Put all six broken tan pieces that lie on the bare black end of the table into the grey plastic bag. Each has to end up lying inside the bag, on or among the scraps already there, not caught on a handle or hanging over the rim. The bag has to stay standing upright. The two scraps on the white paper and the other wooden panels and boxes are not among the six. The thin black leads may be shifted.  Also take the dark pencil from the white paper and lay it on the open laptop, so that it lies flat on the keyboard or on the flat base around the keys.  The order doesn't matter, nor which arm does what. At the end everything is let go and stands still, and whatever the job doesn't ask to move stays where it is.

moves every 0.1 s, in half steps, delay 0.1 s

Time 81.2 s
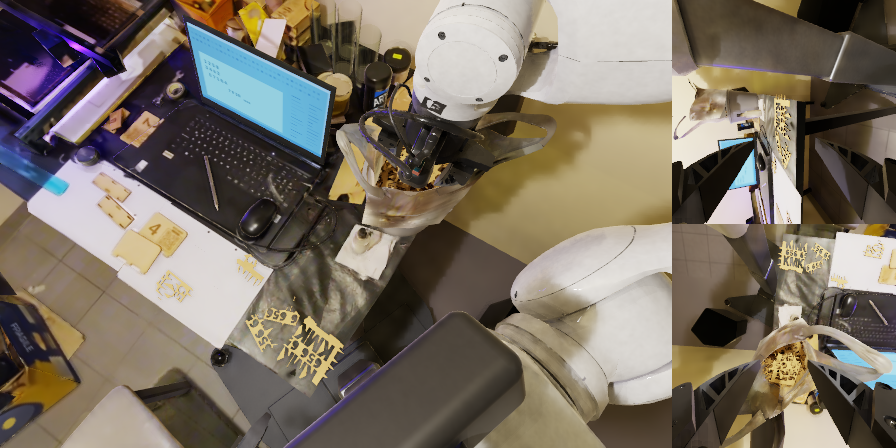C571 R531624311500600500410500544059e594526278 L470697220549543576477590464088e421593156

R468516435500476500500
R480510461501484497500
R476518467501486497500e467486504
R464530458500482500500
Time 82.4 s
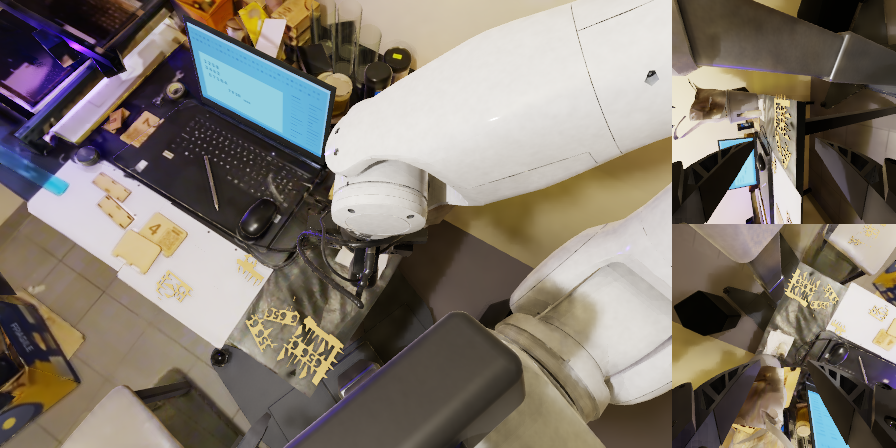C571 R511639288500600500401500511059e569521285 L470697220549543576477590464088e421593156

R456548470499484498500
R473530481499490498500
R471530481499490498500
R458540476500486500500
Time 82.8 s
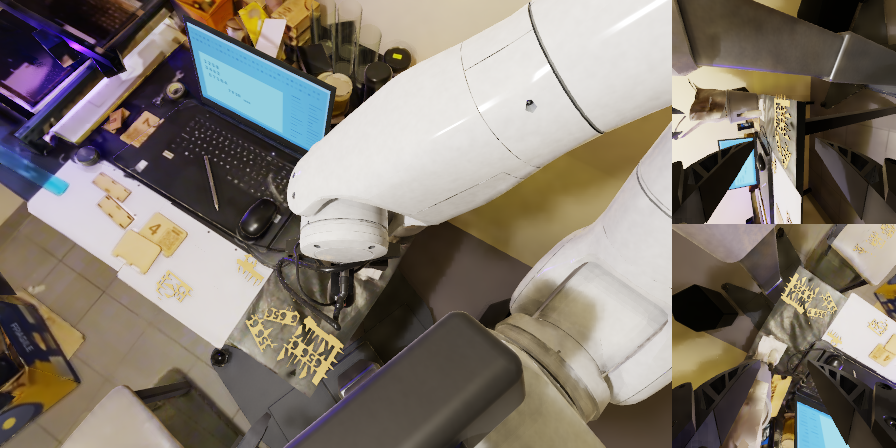C571 R503647284500600500400500502059e554522288 L470697220549543576477590464088e421593156

R455548468500484500500
R473532481500490500500
R471532481500490500500e444514490
R458540476500486500500e428522488
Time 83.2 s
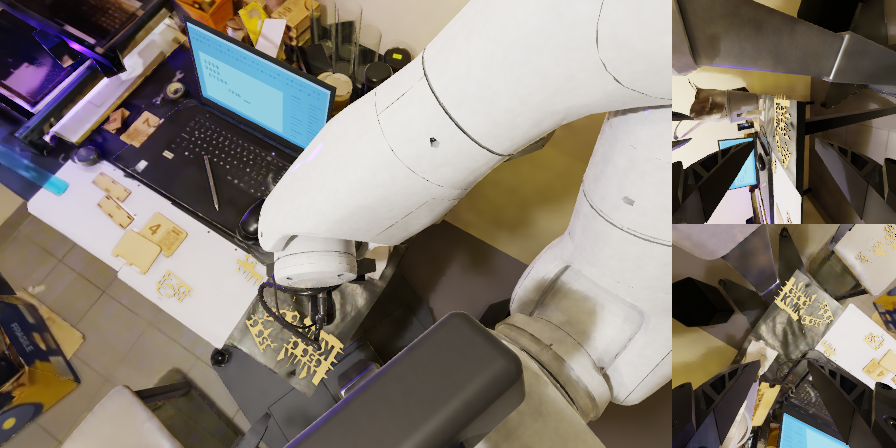C571 R496654279500600500400500494059e541526289 L470697220549543576477590464088e421593156

R456548470499484498500
R470532480500488500500
R468530480500488500500
R458540476500486500500
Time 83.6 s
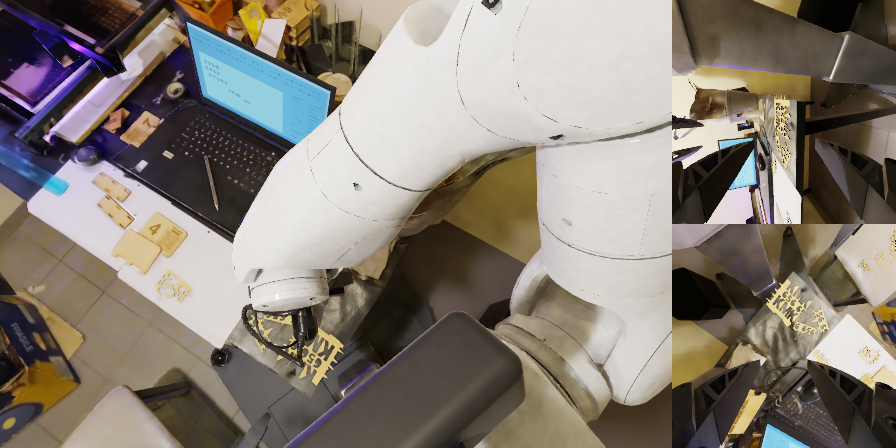C571 R488662274500600500401500485059e528531287 L470697220549543576477590464088e421593156

R453548469500484500500
R470532480500490500500
R468530480500490500500
R458540476500486500500e456548513
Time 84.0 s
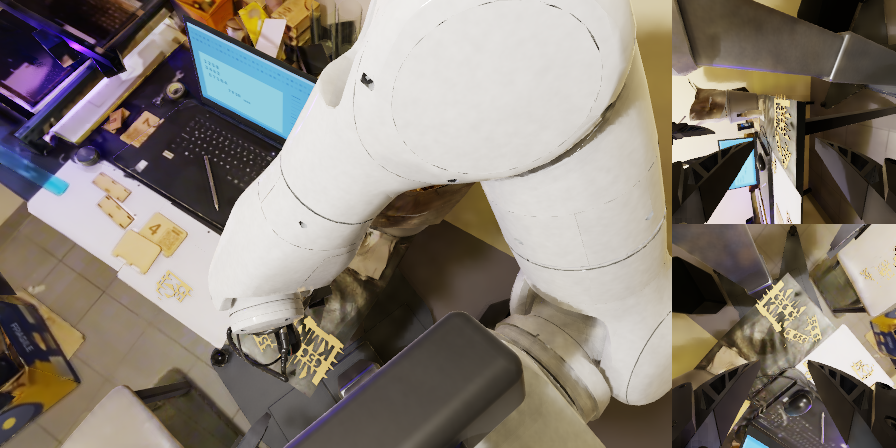C571 R481669270500600500403500476059e518537286 L470697220549543576477590464088e421593156

R453548469498484501500e451562518
R470532478498492501500
R473534481500492500500
R463546478500488500500e463558510
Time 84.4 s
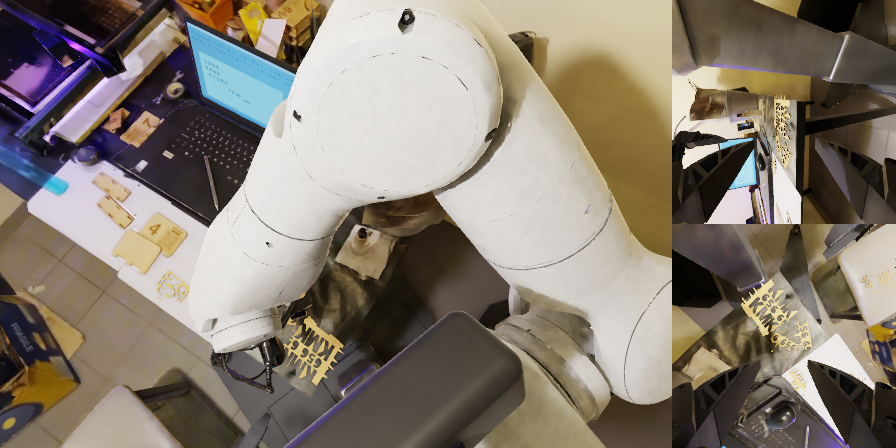C571 R473677265500600500405500468059e510546287 L470697220549543576477590464088e421593156

R459554473499486498500e461572516
R472534479497492499500
R479540485498494501500
R480558489500494500500e476564510
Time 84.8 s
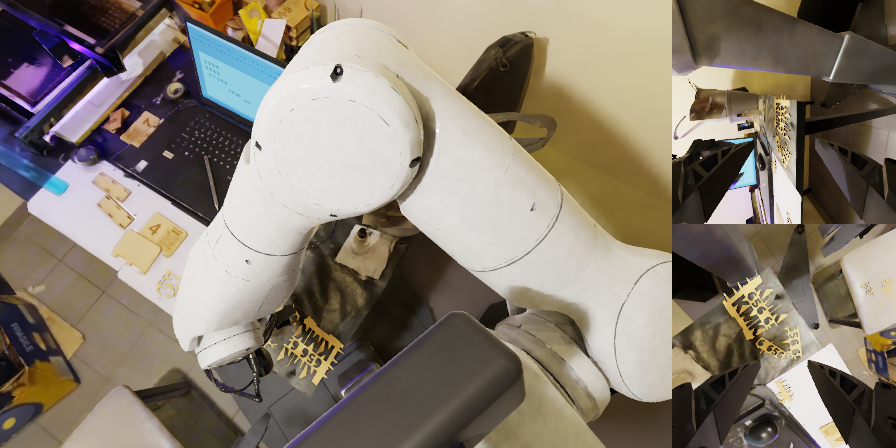C571 R466686261500600500408500461059e503557288 L470697220549543576477590464088e421593156

R481566486500492500500e476574514
R488544487
R494536496
R496538500
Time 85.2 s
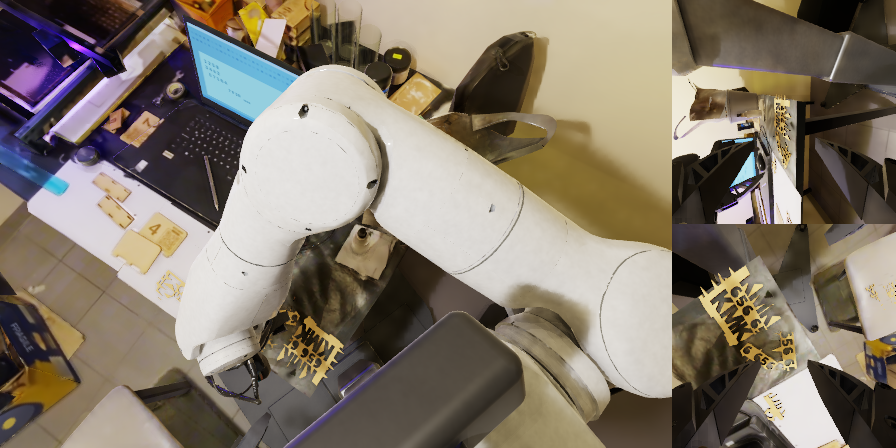C571 R463696259500600500410500457059e500568290 L470697220549543576477590464088e421593156

R500536500e496542512
R500530500e500538517
R499524498
R498518501
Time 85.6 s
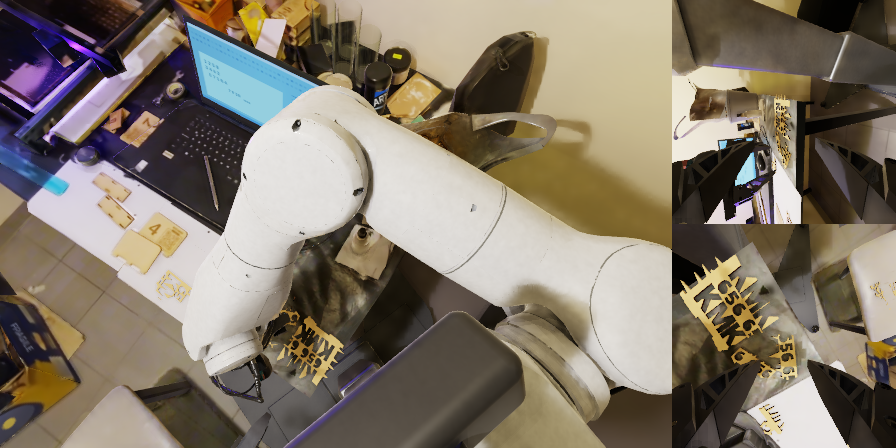C571 R463703259500600500410500457059e498575291 L470697220549543576477590464088e421593156

R499514503
R498514501
R498514501
R499512498
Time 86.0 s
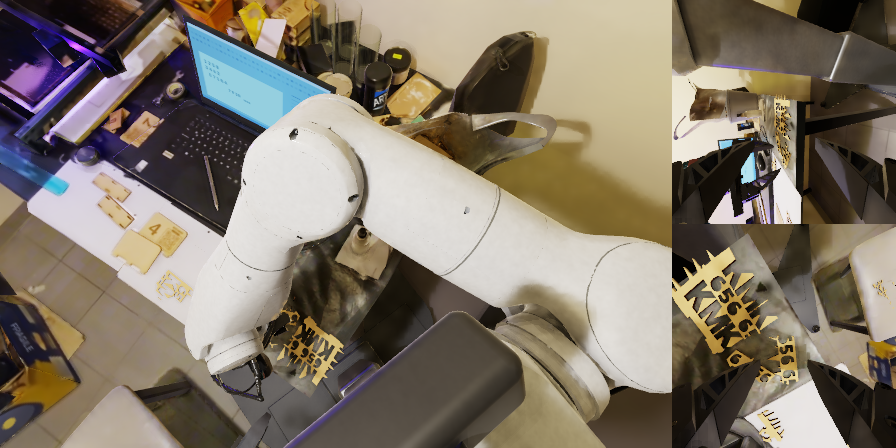C571 R463705259500600500409500458059e498578291 L470697220549543576477590464088e421593156

R500512500e501518508
R500510500e504516509
R500504500
hold
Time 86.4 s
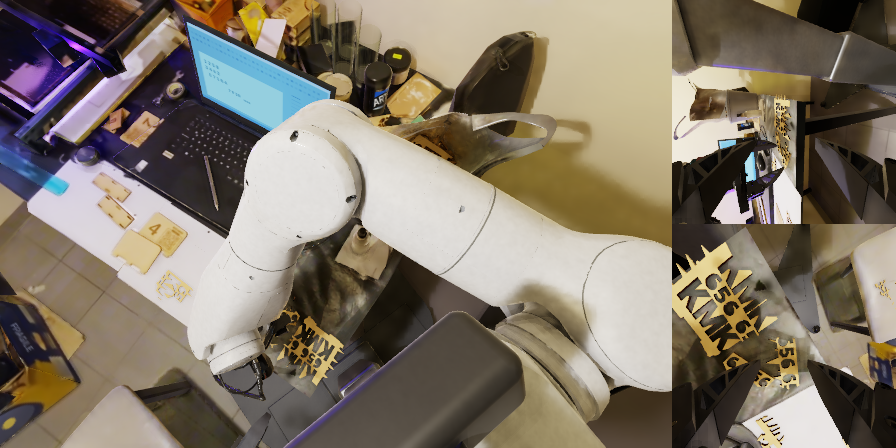C571 R463707259500600500410500457059e498580291 L470697220549543576477590464088e421593156

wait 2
R501508497
R503514497
R503514497
R502512499
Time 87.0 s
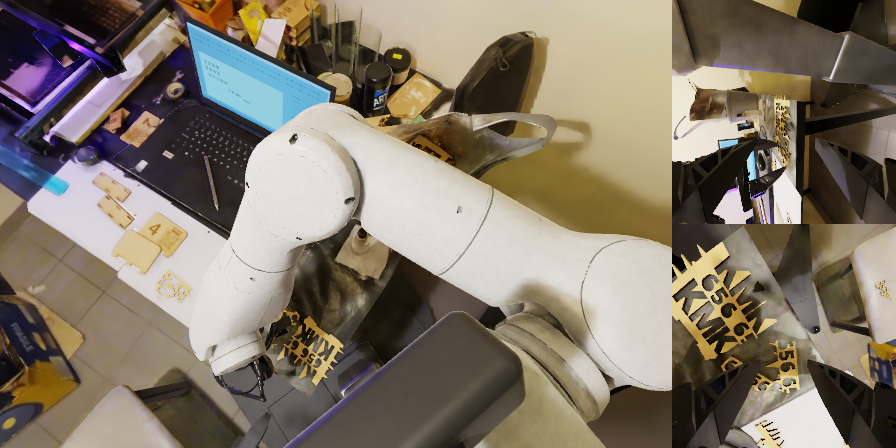C571 R463709258500600500410500457059e498581291 L470697220549543576477590464088e421593156

R500512500
R500512500
R500510500
R500508500
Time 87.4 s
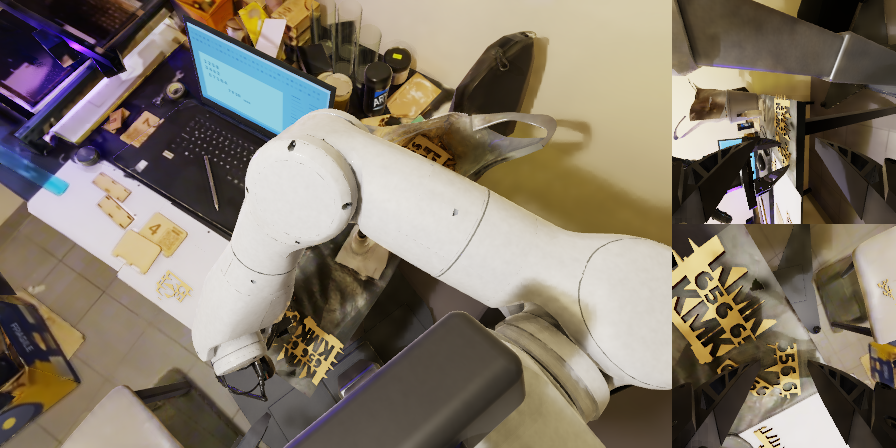C571 R463711258500600500409500457059e497583291 L470697220549543576477590464088e421593156

R500508500
R502506499
R502504499
hold
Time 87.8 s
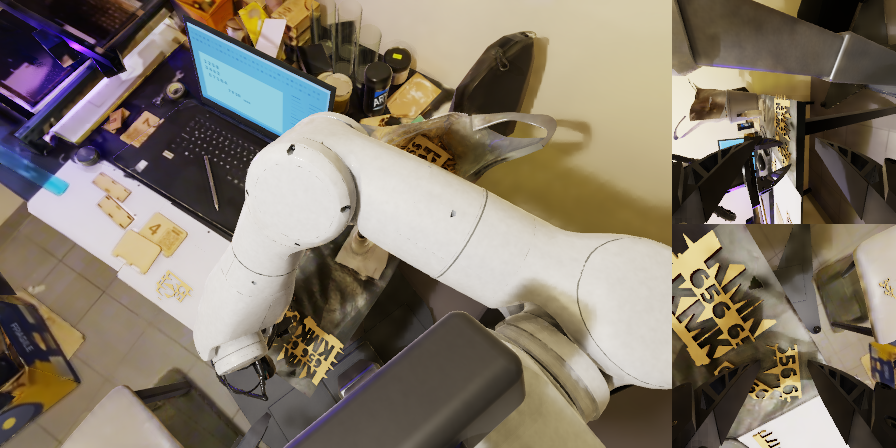C571 R463712258500600500409500458059e497584291 L470697220549543576477590464088e421593156

hold
R499502498500498500468
R499502498500498500468
R500502500500500500482
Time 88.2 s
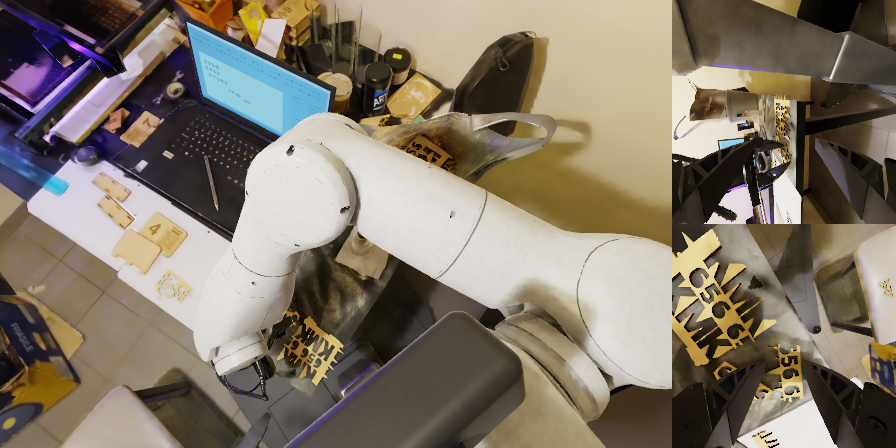C571 R463712258500600500410500457045e497584290 L470697220549543576477590464088e421593156

R502502499500500500486
R502502499500500500486
R500500500500500500486
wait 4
R500476500
R500452500
R513420512500508500490
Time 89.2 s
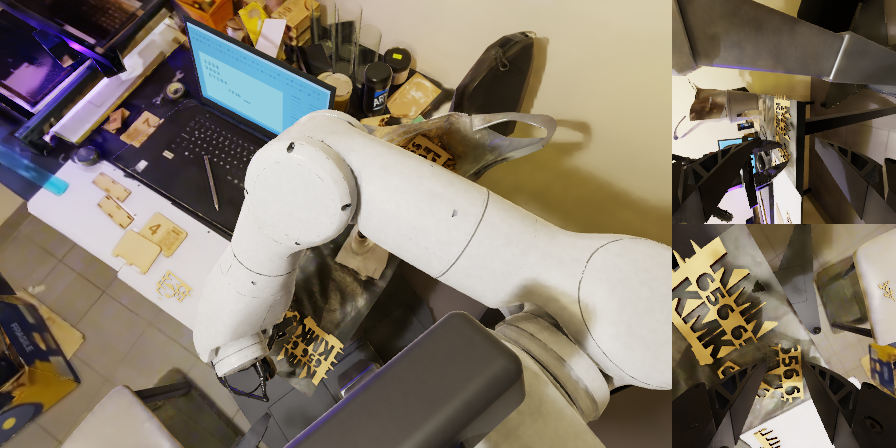C571 R464710258500600500410500457043e498581291 L470697220549543576477590464088e421593156

R532402520500514500490
R546398529500518500490
R554402532500520500490
R558404537500522500490
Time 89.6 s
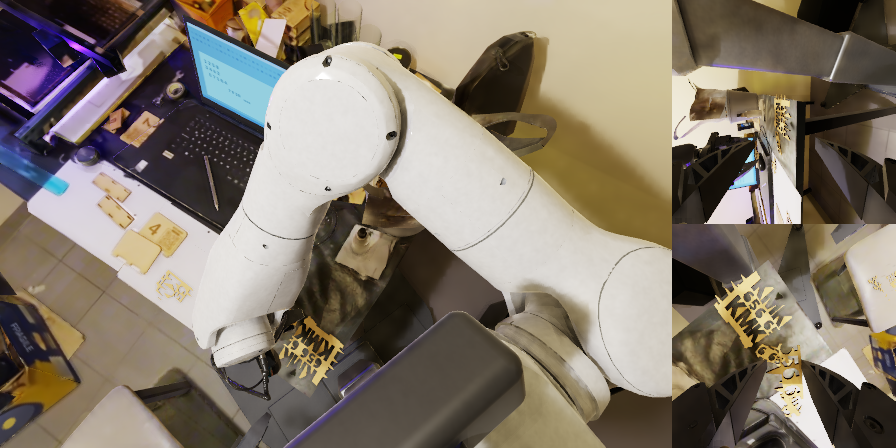C571 R471691262501600500406501467043e506566298 L470697220549543576477590464088e421593156

R560404536501524502490
R562406536501524502490
R561406534498524501490e595416516
R560406536498524501490e604416506
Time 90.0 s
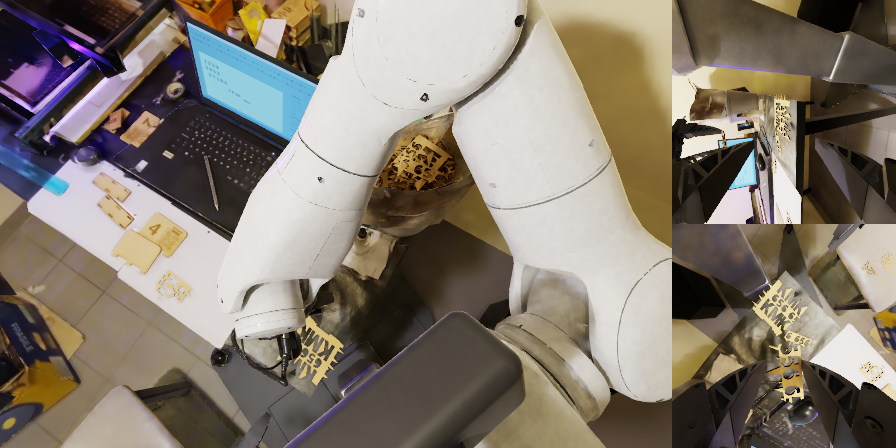C571 R484672270501600500401501484043e523551306 L470697220549543576477590464088e421593156

R559406539501524502490
R560408536501524502490
R558406537501524502490
R558406537501524502490
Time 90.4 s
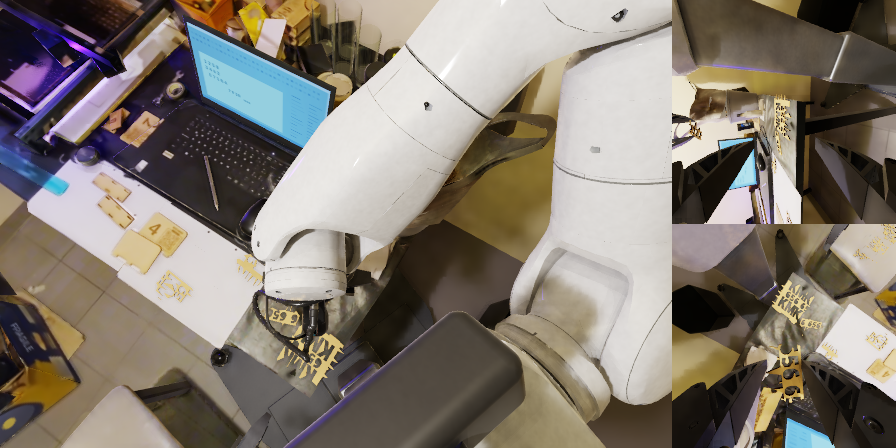C571 R497653277501600499400501502043e547537307 L470697220549543576477590464088e421593156

R558408537501524504490e640464468
R558410537501524504490e641478459
R559410541501524502490
R558418552501526502490
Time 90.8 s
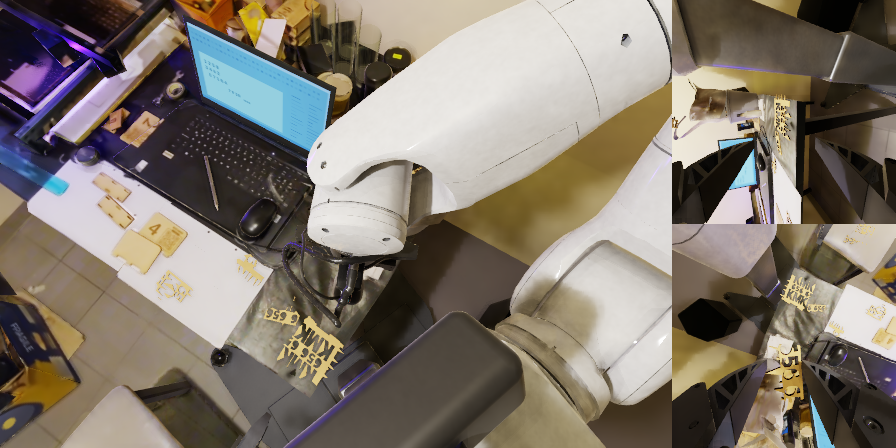C571 R510635285501600500402501519043e575531302 L470697220549543576477590464088e421593156

R558426563501528504490
R546448561500526504490
R534466558500520504490e560518472
R534474558499518503490e544508469
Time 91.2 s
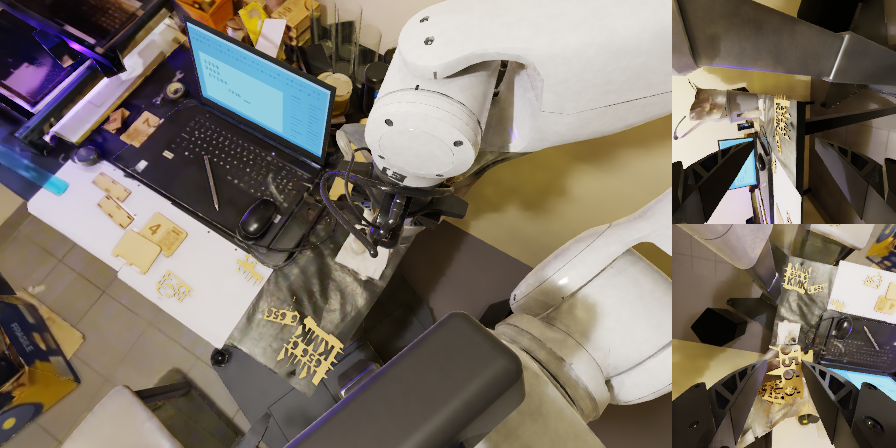C571 R522622297501600500407501537043e596537297 L470697220549543576477590464088e421593156

R523482540501514502490
R521492541501514502490
R527494556500514500490
R528494564498516501490e511494478
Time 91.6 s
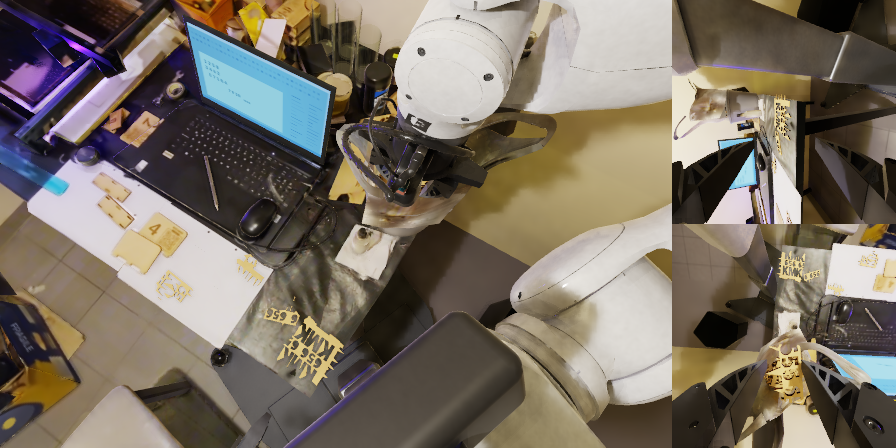C571 R528619307500600500411500546043e602538293 L470697220549543576477590464088e421593156

R520496544500512500490e500482472
R522502545502514499490
R524512555500514500490
R528516564501516502490e496494495
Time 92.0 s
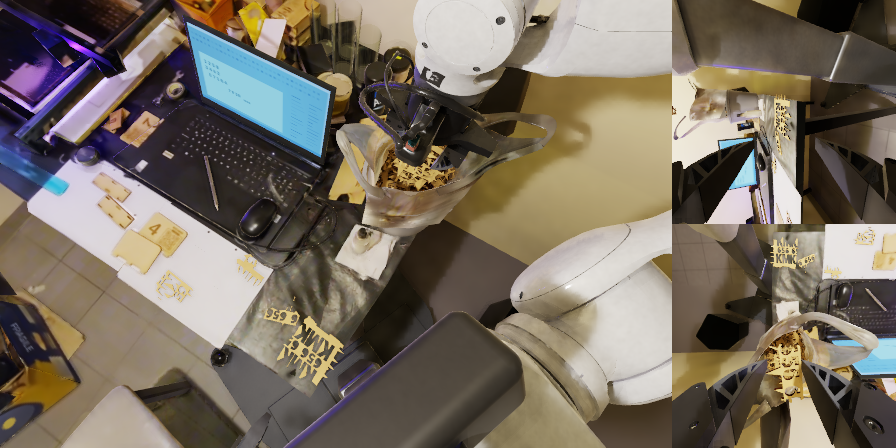C571 R532620318501600500416500555043e603537290 L470697220549543576477590464088e421593156

R518510540500512500490e489484489
R515528526500508500490
R510554524500506500490
R513566523497506499490e486506525
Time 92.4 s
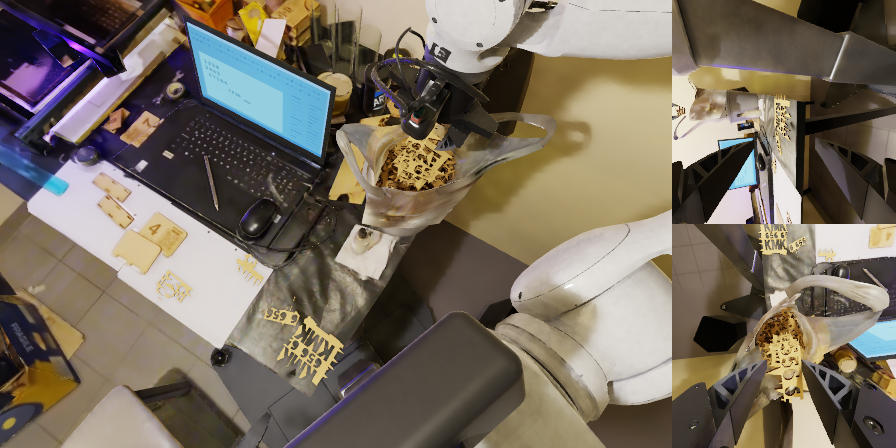C571 R536625326500600501421499561043e602537291 L470697220549543576477590464088e421593156

R509542512e488500513
R505544502
R501560502
R504568494
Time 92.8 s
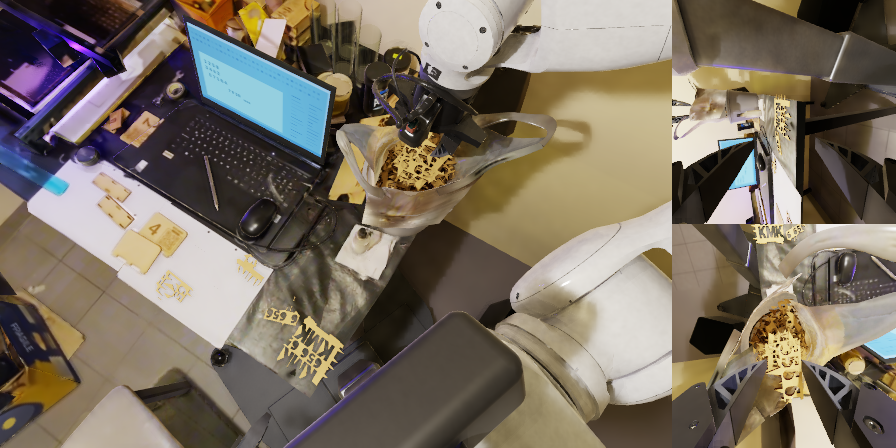C571 R537636329500600501422499562043e600538295 L470697220549543576477590464088e421593156

R502548495
R501540497
R500538500
R500536496
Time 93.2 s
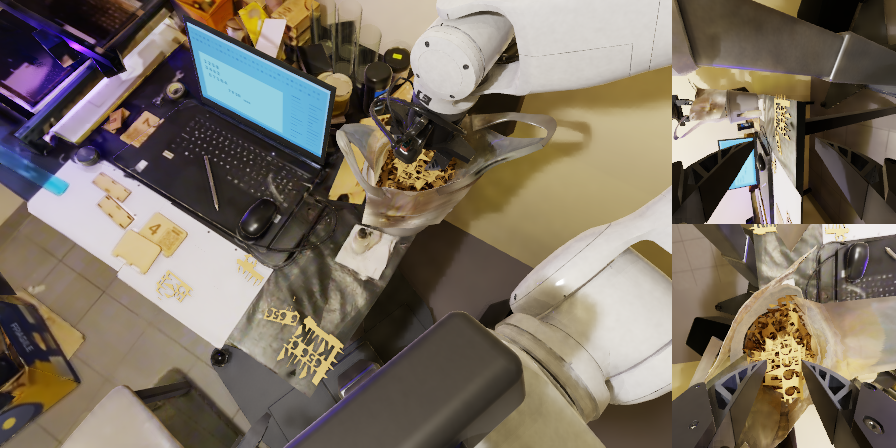C571 R537647329500600500422500562043e598541300 L470697220549543576477590464088e421593156

R500528496
R501522497
R500518500
R500514500
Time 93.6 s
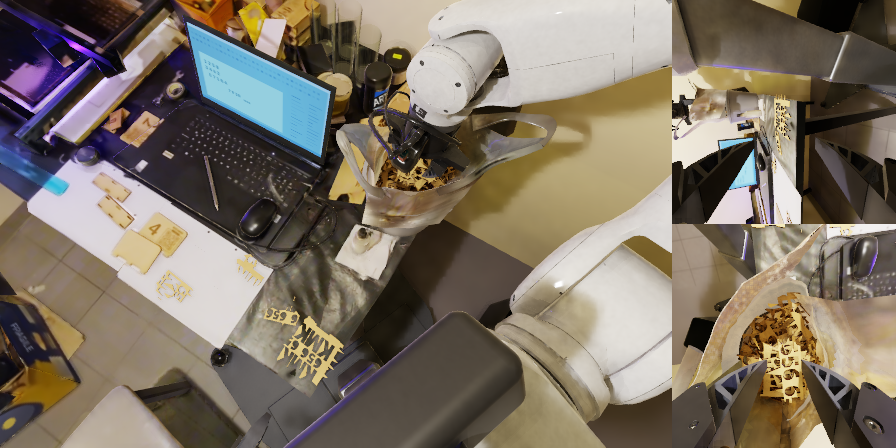C571 R537652329500600500422500562043e596542303 L470697220549543576477590464088e421593156

R500512500
R498510501
R500510500
R498510501
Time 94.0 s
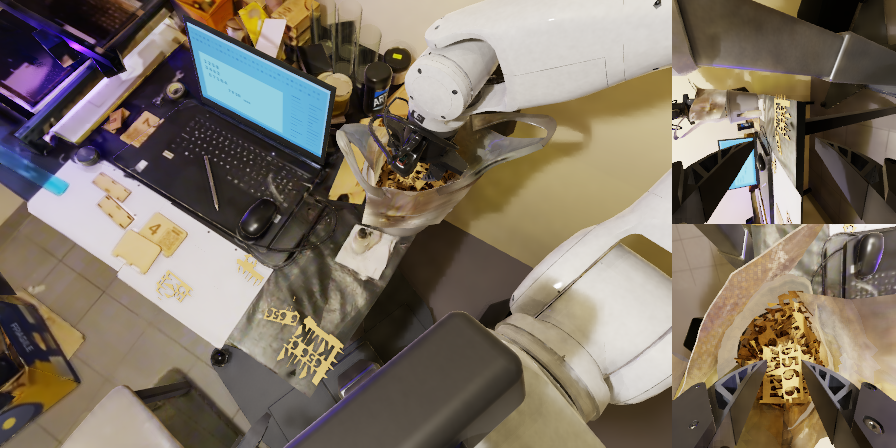C571 R537655329500600500422500562043e596543305 L470697220549543576477590464088e421593156

R498508501
R498502501500500500516
R499498503500500500516
R499498503501500502511
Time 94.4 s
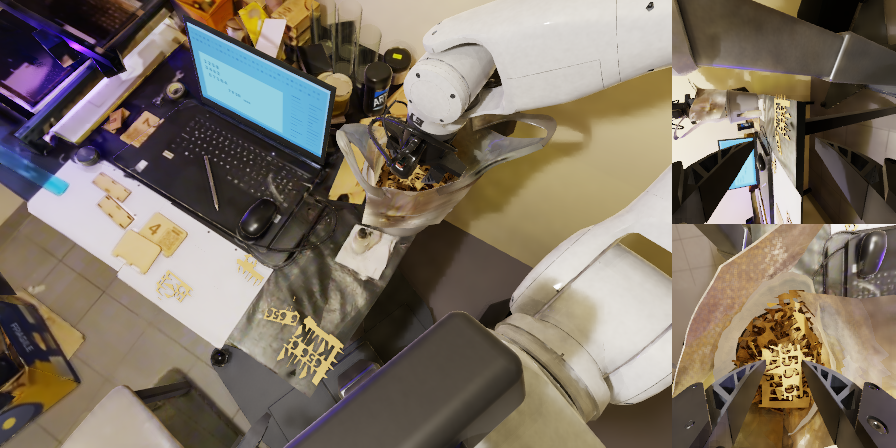C571 R537656329500600500422501562051e595544306 L470697220549543576477590464088e421593156

hold
Re495494498
Re493494499
hold
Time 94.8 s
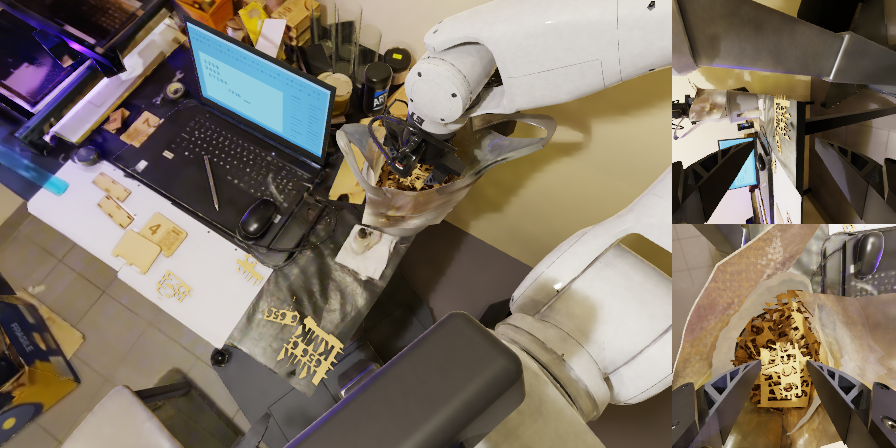C571 R537656329500600500422500562057e595543305 L470697220549543576477590464088e421593156

hold
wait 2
R499454498
R499408498
R497388508
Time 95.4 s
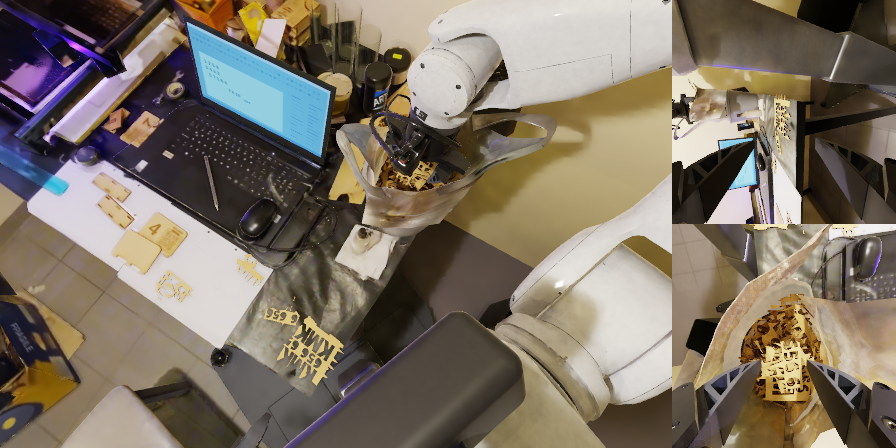C571 R538650328500600498422501562057e596541302 L470697220549543576477590464088e421593156

R497388508
R491390495504498500500
R484394483504494500500
R477428464503488501532
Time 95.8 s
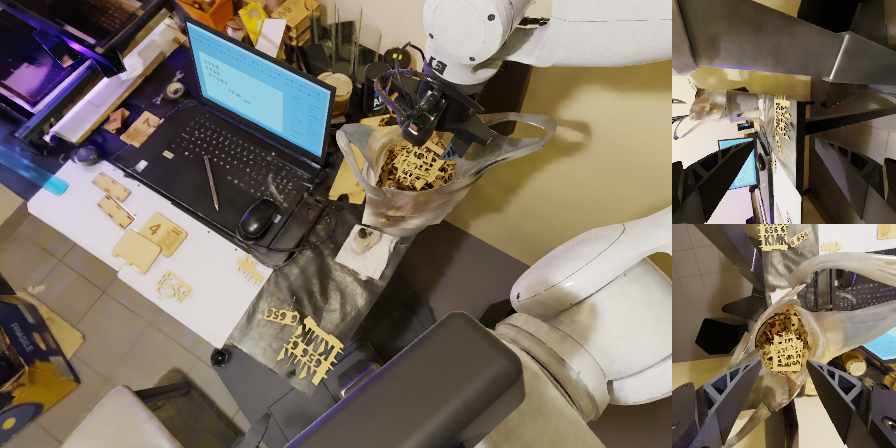C571 R537628326500600499421501562057e600535291 L470697220549543576477590464088e421593156

R472460451503486501532e489472461
R474474439500484500518e485472463
R474484441502482499500
R473496438502482499500
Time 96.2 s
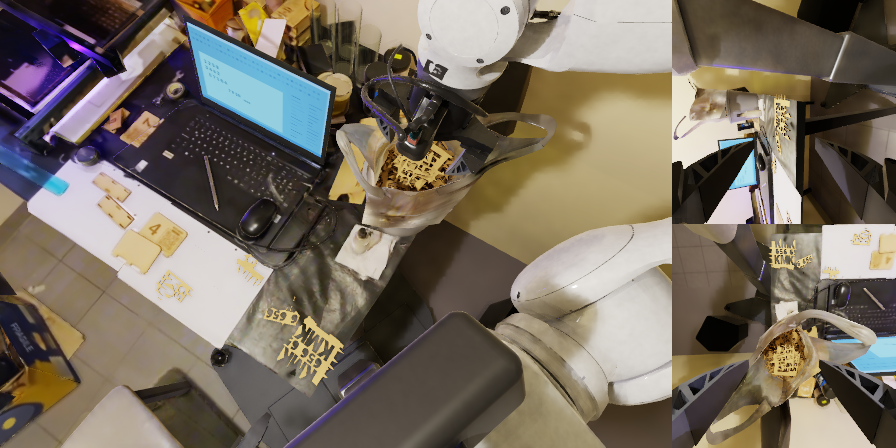C571 R531619315500600499415500553088e599531284 L470697220549543576477590464088e421593156

R469502435502482499500
R483500462502490499500
R481510464502490499500
R469518450500484500500e468480496
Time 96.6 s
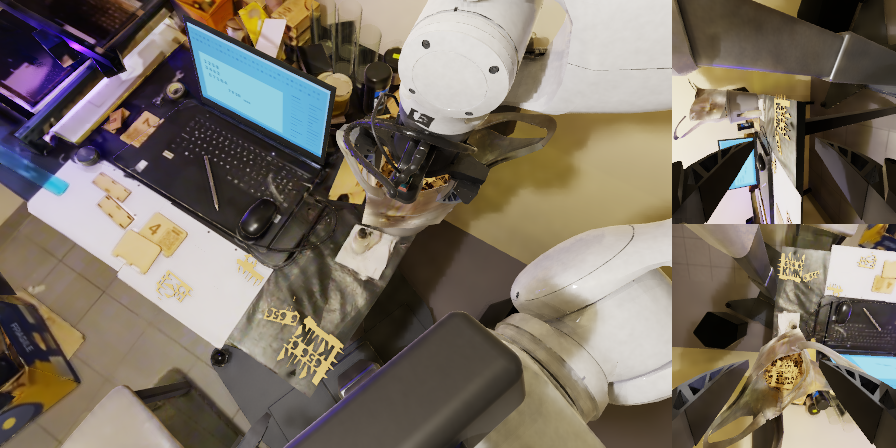C571 R526619305499600500410499544088e597529282 L470697220549543576477590464088e421593156

R467522440499480498500e458476497
R482514466501488497500
R481524473501490497500
R467538466500486500500
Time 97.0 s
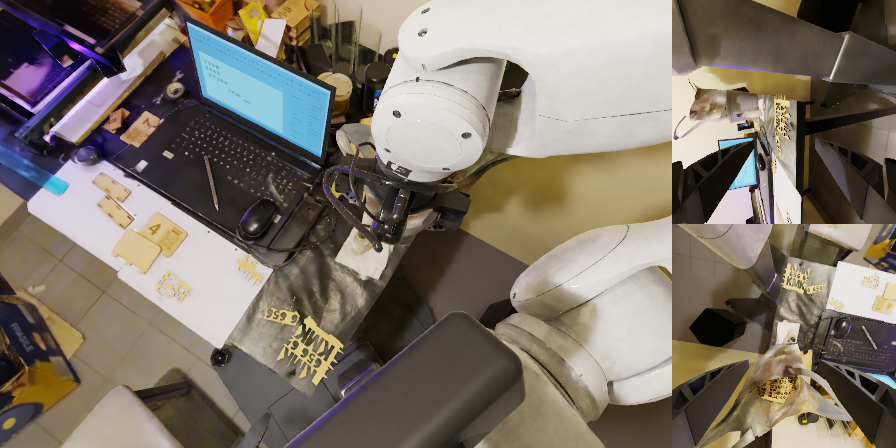C571 R520623296499600500406499535088e591525282 L470697220549543576477590464088e421593156

R465546456499482498500
R481528473499488498500
R484534483501490497500
R471550481500488500500
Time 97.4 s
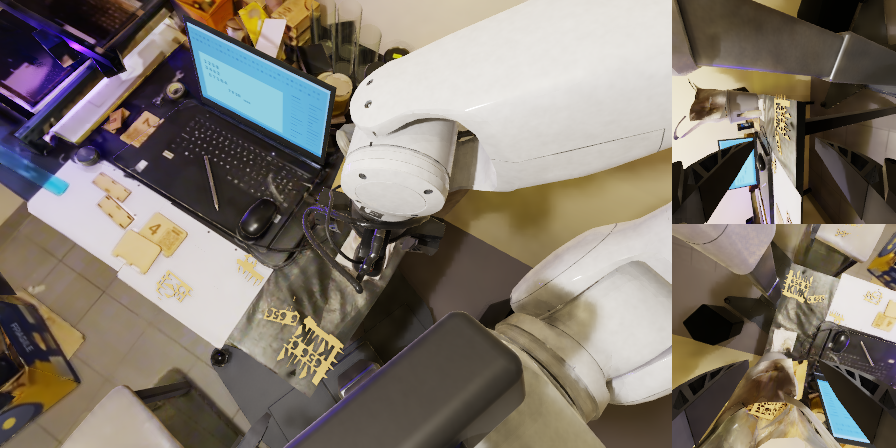C571 R514630289499600500403499526088e581523285 L470697220549543576477590464088e421593156

R469560476499486496500
R483536485501492497500
R480538489501492497500
R471554486500488500500
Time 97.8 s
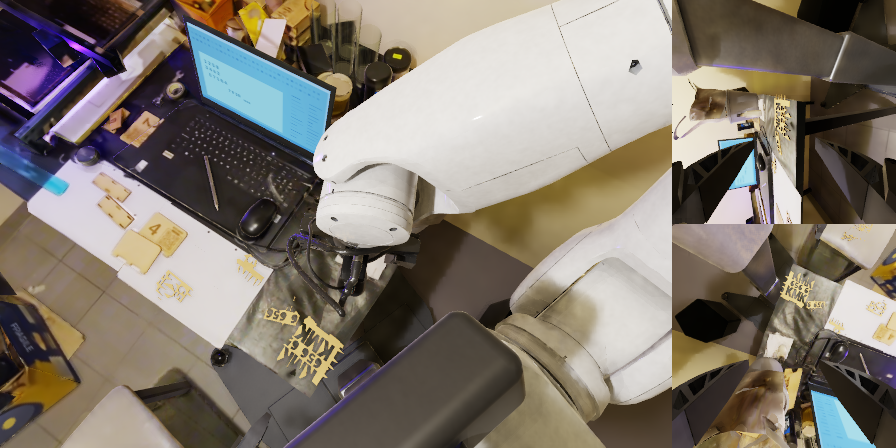C571 R509639286500600500402500519088e568522289 L470697220549543576477590464088e421593156

R470564484499486498500
R484538491499492498500
R481538490499492498500
R470552489500490500500e421518506
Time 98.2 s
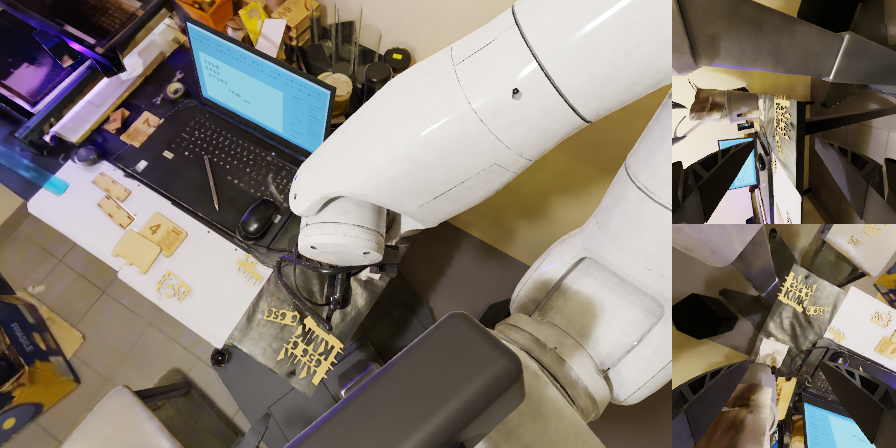C571 R504649284500600500401500511088e554525293 L470697220549543576477590464088e421593156

R468564485499486498500e408526507
R481540490501492497500
R480540489500492500500
R469552487501488502500
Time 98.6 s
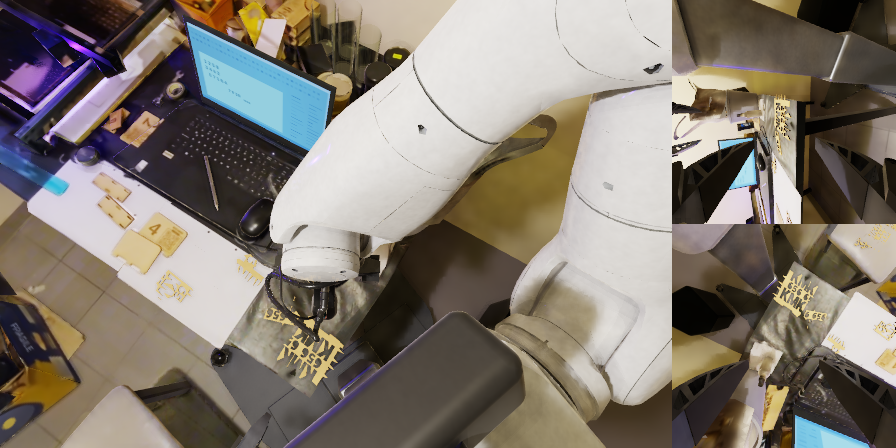C571 R498659281500600500400500504088e540529294 L470697220549543576477590464088e421593156

R468564485499488498500
R481540490499492498500
R479540491500492500500
R470554489500490500500
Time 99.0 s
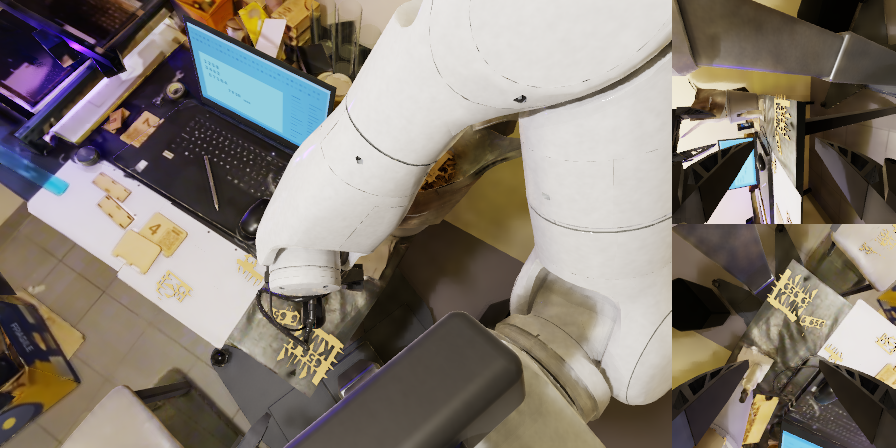C571 R493669279500600500400500497088e528536295 L470697220549543576477590464088e421593156

R468564485501488497500
R479540491502492499500
R479540491500492500500
R470554490500488500500
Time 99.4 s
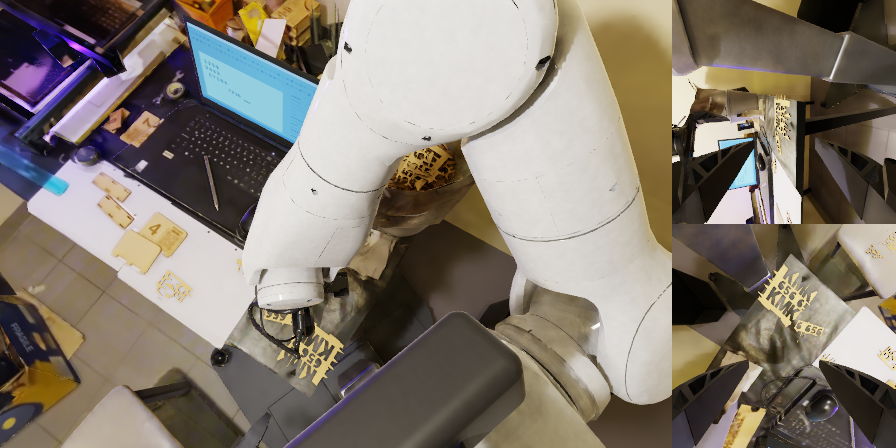C571 R488679277500600500401500490088e517544295 L470697220549543576477590464088e421593156

R467564483500486500500
R480540489500492500500
R480540489500492500500e481548516
R470554489500490500500e474566521
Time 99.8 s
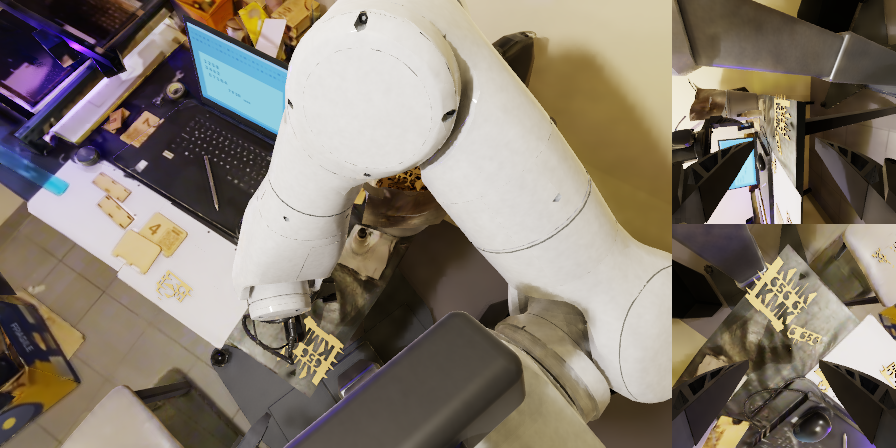C571 R482688275500600501402500482088e509553294 L470697220549543576477590464088e421593156

R468558480497490499500
R478540489500494500500
R484532491500494500500
R482532492500492500500e492542512
